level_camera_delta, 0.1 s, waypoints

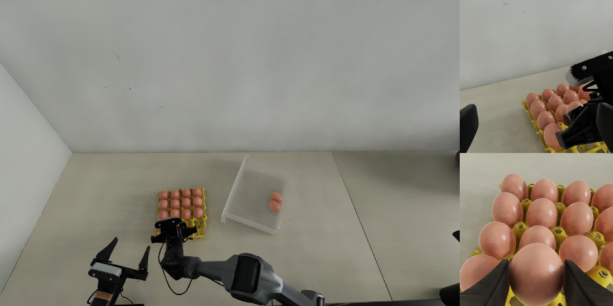R -192 880 352, -21 54 81, 97 -1 25, 42. L -287 753 223, 18 12 98, 97 13 -19, 98. Camera 968, 2 78 63, 100 -3 0

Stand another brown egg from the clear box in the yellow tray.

R500525503502502501495 L500500500500500499501
